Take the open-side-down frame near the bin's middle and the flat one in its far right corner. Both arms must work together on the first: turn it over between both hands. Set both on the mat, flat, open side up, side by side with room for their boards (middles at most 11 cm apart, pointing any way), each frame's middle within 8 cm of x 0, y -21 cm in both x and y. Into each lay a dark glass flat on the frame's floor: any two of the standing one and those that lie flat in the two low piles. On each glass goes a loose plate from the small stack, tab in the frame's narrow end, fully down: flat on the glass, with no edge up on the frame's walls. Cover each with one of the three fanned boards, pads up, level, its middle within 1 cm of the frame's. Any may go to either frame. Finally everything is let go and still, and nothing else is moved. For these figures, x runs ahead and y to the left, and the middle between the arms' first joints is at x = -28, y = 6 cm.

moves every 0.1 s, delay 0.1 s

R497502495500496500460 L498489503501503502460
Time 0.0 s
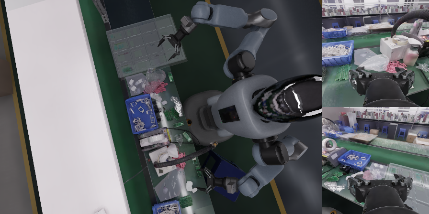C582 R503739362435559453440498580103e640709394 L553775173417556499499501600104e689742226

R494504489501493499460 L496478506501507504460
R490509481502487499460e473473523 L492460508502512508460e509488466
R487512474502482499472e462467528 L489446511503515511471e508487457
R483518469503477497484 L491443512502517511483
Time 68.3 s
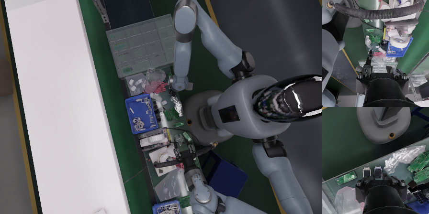C582 R521798317491600502486501401022e526646363 L524710240481571568404500473045e619635154

R500500500500500500512
R500500500500500500509
hold
hold
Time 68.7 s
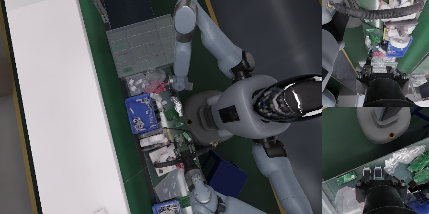C582 R521798317491600502486501401034e526645363 L524710240481571568404500473045e619635154

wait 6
R498493499500496499500
R497487497500491498500
R487487487500485499500
R481491478501481498500
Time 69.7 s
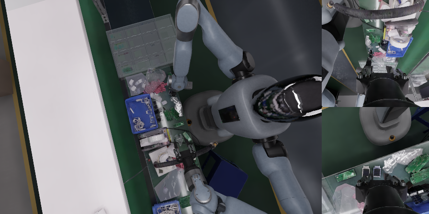C582 R520795315494600501495500400034e527643362 L524710240481571568404500473045e619635154

R475494470501479498500
R474497469500479498500
R478499474500482498500e489505481
R481500479500485498500
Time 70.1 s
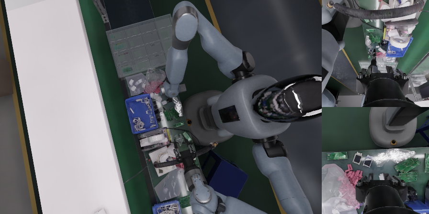C582 R512792304498600500525500403034e523641352 L524710240481571568404500473045e619635154

R487503485500489499500
R490506489500491499500
R496507495501493499500
R497505499501496500500
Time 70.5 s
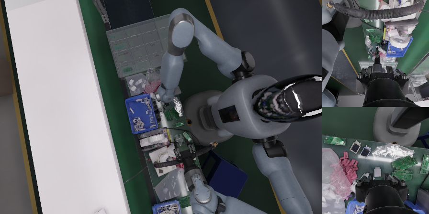C582 R508793298500600500539500408034e520643347 L524710240481571568404500473045e619635154

R500503500
hold
hold
hold
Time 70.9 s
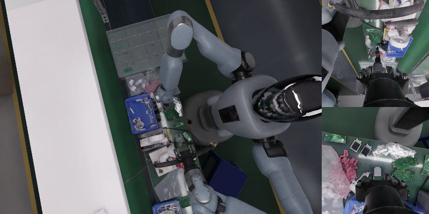C582 R507795298500600500542500409034e519644346 L524710240481571568404500473045e619635154

hold
R500504500500500500492
R501508501500500500492
R501508501500501500494
R500506501
R500505501
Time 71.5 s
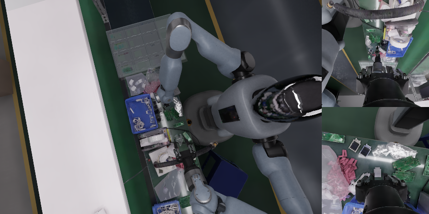C582 R507797298500600500542500409026e518646345 L524710240481571568404500473045e619635154

R500505501
R500503501
hold
hold
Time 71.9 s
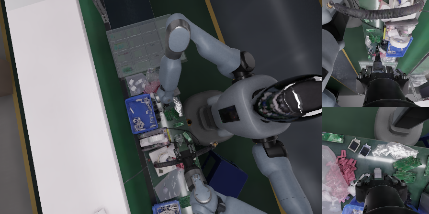C582 R507799298500600500541500409026e518647345 L524710240481571568404500473045e619635154

hold
R500501501500500500491
R500500500500500500491
R500500500500500500493
R500500500500500500495
R500500500500500500495
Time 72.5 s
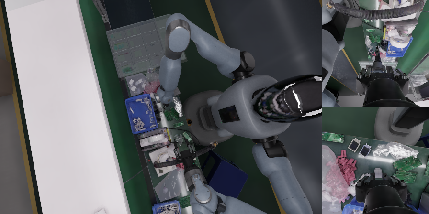C582 R507799298500600500541500409022e518647345 L524710240481571568404500473045e619635154

R500500500500500500495
R500493500500500500505
R500487500
R503483507500507500500
R507482513500512500500
R515489531500517500500
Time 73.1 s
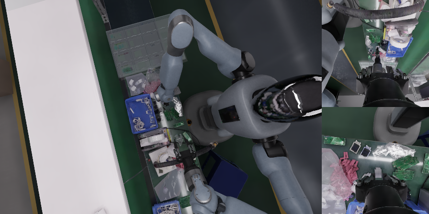C582 R507795299500600500538500407022e520644347 L524710240481571568404500473045e619635154

R523496545500521500500
R528500550500521499500
R526499544500519499500e529504550
R521499536500517499500e526506543
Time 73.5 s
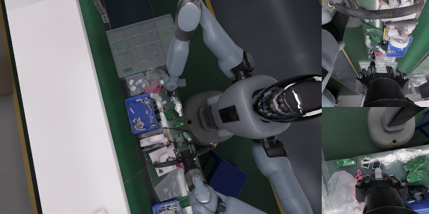C582 R515792317499600500507500400022e529641364 L524710240481571568404500473045e619635154

R517500527500515499500
R510506516500511500500
R506512508500508500500
R505512503499505499500
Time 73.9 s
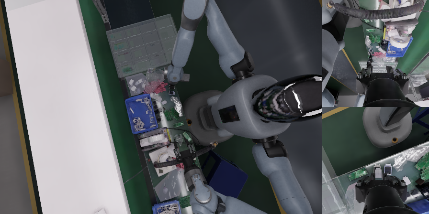C582 R520794327500600501488501401022e536644375 L524710240481571568404500473045e619635154

R503509501
R500505500
hold
hold
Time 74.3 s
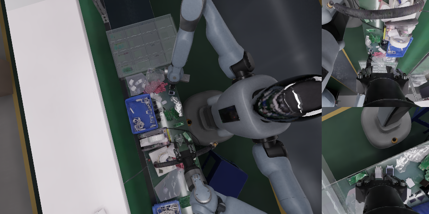C582 R521797328501600500485500401022e535646376 L524710240481571568404500473045e619635154

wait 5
R500502500500501500500
R500504500
R501503500
hold
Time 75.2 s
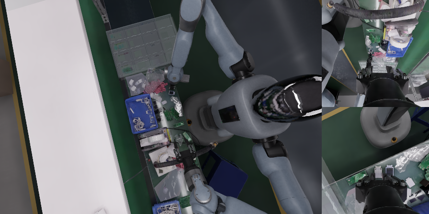C582 R521797327500600500484500401022e534647376 L524710240481571568404500473045e619635154

hold
hold
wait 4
R500500500500501500514
R500500500500501500512
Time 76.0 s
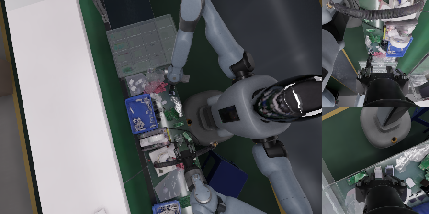C582 R521798327500600500484500401023e534647376 L524710240481571568404500473045e619635154

R500500500500500500509
hold
hold
hold
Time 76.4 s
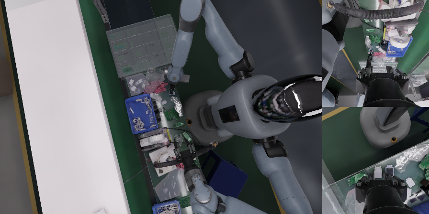C582 R521798327500600500483500401034e534647376 L524710240481571568404500473045e619635154

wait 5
R499493498500497500500
R498487496500493500500
R492487485501487500500
R487491474501483500500
R480495464500481501500
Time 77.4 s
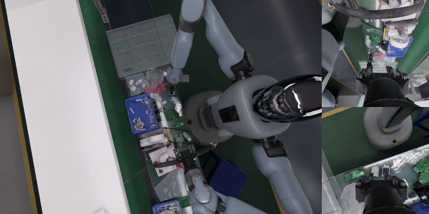C582 R519794323501600500497500400034e533644372 L524710240481571568404500473045e619635154

R478498460500480501500
R479499461500482501500
R481499465500484500500e483505474
R485500473500486500500e487506481
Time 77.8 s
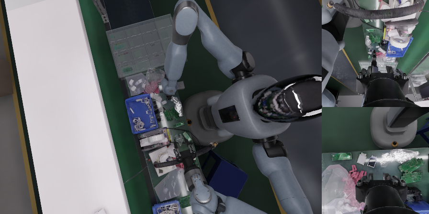C582 R512792307501600500524500403034e525644358 L524710240481571568404500473045e619635154

R486502478500488501500
R492505485500491500500
R494508490499493500500
R497507496500495500500
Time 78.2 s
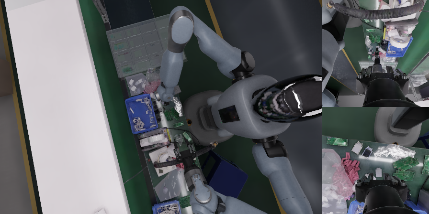C582 R507794299500600500540500408034e520646352 L524710240481571568404500473045e619635154

R499505499
R499503499
hold
hold
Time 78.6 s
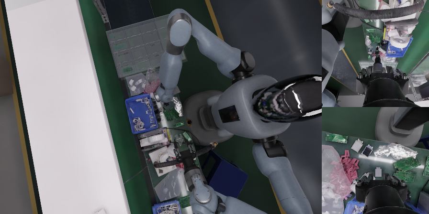C582 R507795299501600501543500410034e519647350 L524710240481571568404500473045e619635154

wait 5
R500504500500500500492
R500508499500500500492
R501508500500500500494
R500506500
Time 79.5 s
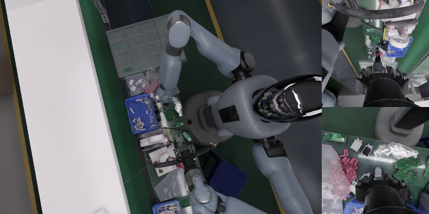C582 R507797299500600501543500410027e518648350 L524710240481571568404500473045e619635154

R500505500
R500505500
R500503500
hold
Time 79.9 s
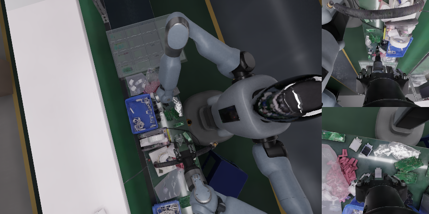C582 R507799299500600501543500410026e517650349 L524710240481571568404500473045e619635154

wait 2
R500500500500500500491
R500500500500500500491
R500500500500500500494
R500500500500500500495
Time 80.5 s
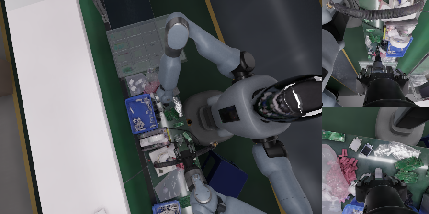C582 R507800299500600501543500410022e517650349 L524710240481571568404500473045e619635154

R500500500500500500495
R500500500500500500495
R500493500500500500505
R500487500
R503482503500507500500
R505481506500512500500
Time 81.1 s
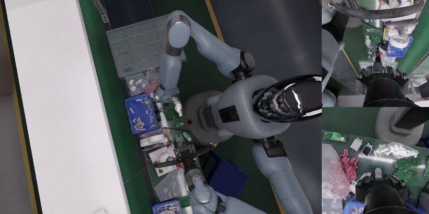C582 R507796298500600500541500409022e519648351 L524710240481571568404500473045e619635154

R514487519500517500500
R522494530500522500500
R529498535501521499500
R527498532500519499500
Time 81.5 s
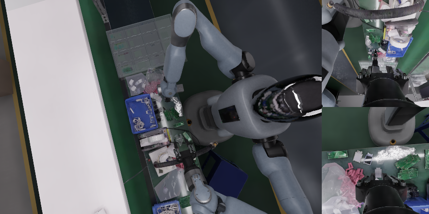C582 R512792307499600500516500401022e525645360 L524710240481571568404500473045e619635154

R522501525500517499500e517507533
R518503520500515499500e513509527
R512507510500511499500
R507511505501509499500
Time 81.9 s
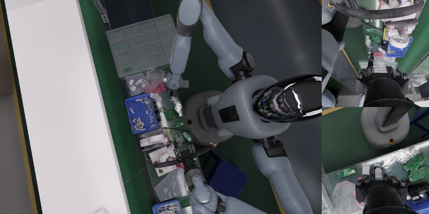C582 R518792316500600500494500400022e531647371 L524710240481571568404500473045e619635154

R504511502500505499500
R501508501
R500504501
hold
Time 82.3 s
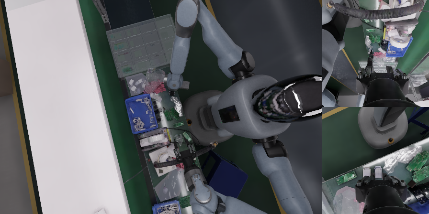C582 R520796317501600500486500401022e529649371 L524710240481571568404500473045e619635154

hold
hold
R500502500
R500504500
R500503500
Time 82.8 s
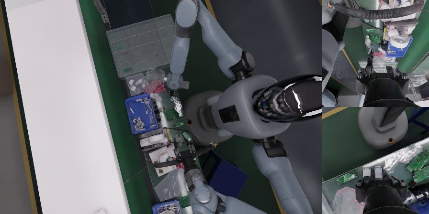C582 R520797317501600500486500401022e529650371 L524710240481571568404500473045e619635154

hold
hold
hold
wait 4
R500500500501501500514
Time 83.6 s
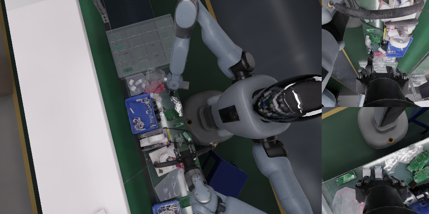C582 R520798317501600500486500401022e528650371 L524710240481571568404500473045e619635154

R500500500501501500512
R501500501500500500509
hold
hold
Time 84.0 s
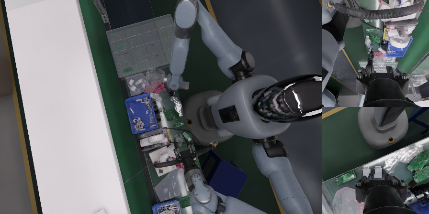C582 R520798317500600500486500401034e528650371 L524710240481571568404500473045e619635154

hold
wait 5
R502500500
R504500499
R505500499
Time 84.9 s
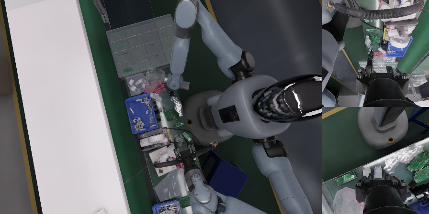C582 R521797317500600500486500401034e528650371 L524710240481571568404500473045e619635154

R505501500
R503501500
R502501501
hold
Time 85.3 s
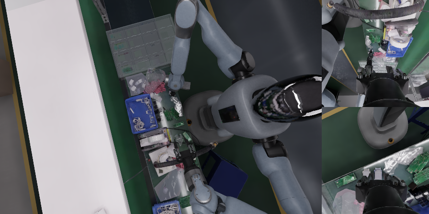C582 R522797316500600500486500401034e528650371 L524710240481571568404500473045e619635154

hold
R500500500500499500485
R500500500500499500485
R500500500500500500489
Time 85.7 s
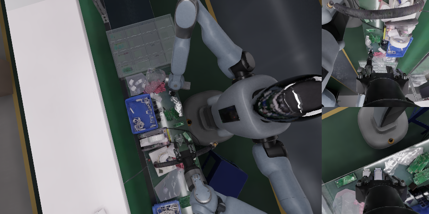C582 R522798317500600500486500401030e528650371 L524710240481571568404500473045e619635154

hold
hold
hold
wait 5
R500500500500500500516
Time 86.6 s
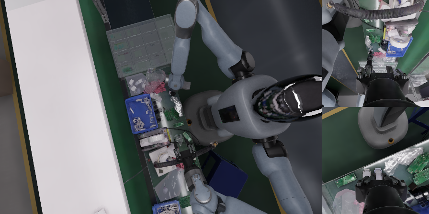C582 R522798317500600500486500401019e528650371 L524710240481571568404500473045e619635154

R500500500500500500516
R500500500500500500511
hold
hold
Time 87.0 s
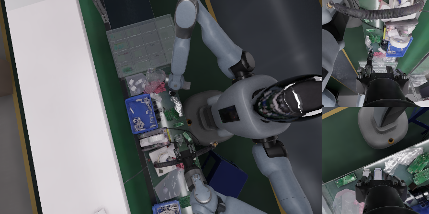C582 R522798317500600500486500401034e529650371 L524710240481571568404500473045e619635154

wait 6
R501493499499504500500
R501485497499507499500
R501485483499513498500
R500488469499517498500
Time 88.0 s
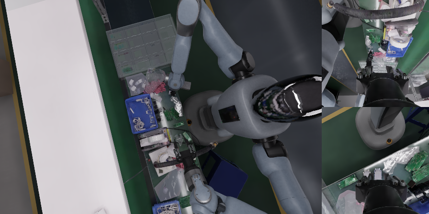C582 R523795316501600500480500402034e530649373 L524710240481571568404500473045e619635154

R501494457499519498500
R501497451499520497500
R502499453498518497500e479518480
R500499458498517498500e482518483
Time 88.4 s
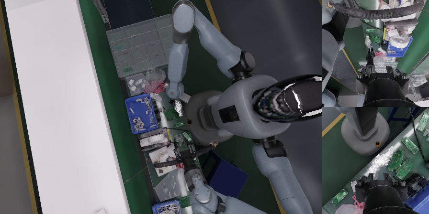C582 R524791298505600496450500413034e523652365 L524710240481571568404500473045e619635154

R502500466499514498500
R500501470499512499500
R500505479499510499500
R500507486499507499500
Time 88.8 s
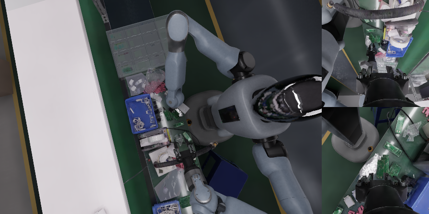C582 R525791286507600494434500425034e518658359 L524710240481571568404500473045e619635154

R500507493500505499500
R499506496500503500500e497495488
R499503498e499492490
R498501500
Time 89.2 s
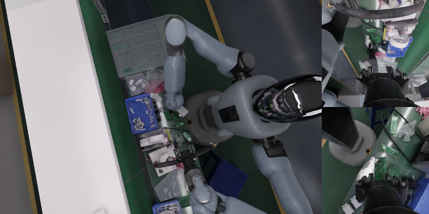C582 R526794282508599492428500430034e516660356 L524710240481571568404500473045e619635154

R498500500
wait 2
R500504499
R501508499
R502508500
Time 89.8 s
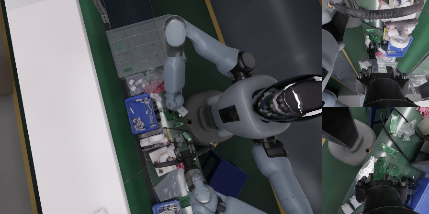C582 R525795282507599492428500430034e515659354 L524710240481571568404500473045e619635154

R500507500e498495489
R499506500e498492487
R499504501
R499502500
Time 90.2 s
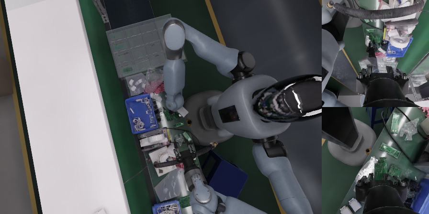C582 R526798282508599493428500430034e514659351 L524710240481571568404500473045e619635154

hold
hold
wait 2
R500501500500499500485
R500501500500499500485
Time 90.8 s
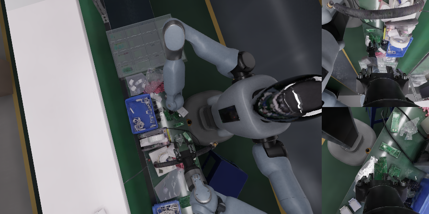C582 R526798282507599493428500430034e514659350 L524710240481571568404500473045e619635154

R500500501500500500489
R500500501500500500494
R500500500500500500494
R500500500500500500494
R500493500500499500504
R500486500
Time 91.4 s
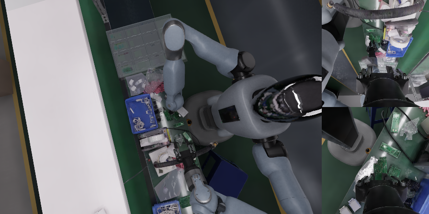C582 R526798282508599493429500430025e514659350 L524710240481571568404500473045e619635154

R499481508499494500500
R500480515499489500500
R497488538500484500500e520475521
R496496555500480500500e525480532
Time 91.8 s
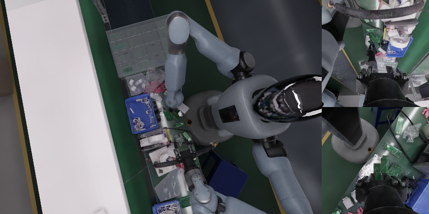C582 R525791287508599493438499421025e519652356 L524710240481571568404500473045e619635154

R496500566501481500500
R498499563501481500500
R498499556501483500500
R497499549500485499500e528500535
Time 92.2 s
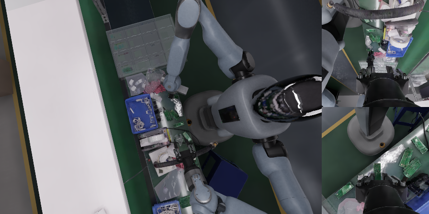C582 R523791309509599496461500408025e529646368 L524710240481571568404500473045e619635154

R497502537500488500500e521505528
R496505529500491501500
R498509514500493500500
R498513505500495500500
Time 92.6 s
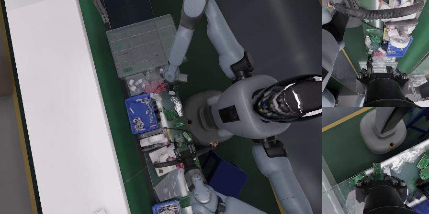C582 R523793326510599498481500402025e537647379 L524710240481571568404500473045e619635154

R499511500500497500500
R500507500
R499505499
R499504499
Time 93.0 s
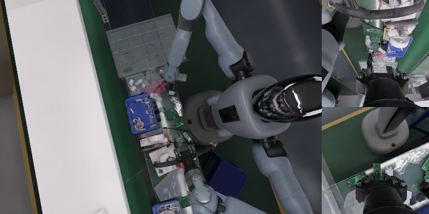C582 R523797327511599499485500401025e535649378 L524710240481571568404500473045e619635154

R499502499
R498501499
R498500499
R498500499
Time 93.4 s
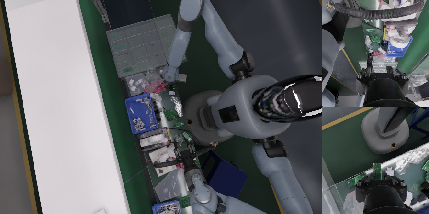C582 R523798327511599499485500401025e534650378 L524710240481571568404500473045e619635154

R498500499
R498500499
R498499499
R498499499
R499500499500500500514
R500500500500499500510
R501500500500500500507
hold
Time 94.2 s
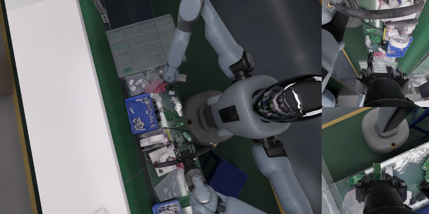C582 R522797327510599499485500401034e534650378 L524710240481571568404500473045e619635154

R502500501
hold
R501491500500501499500
R501483499500503500500
R500485480500509501500
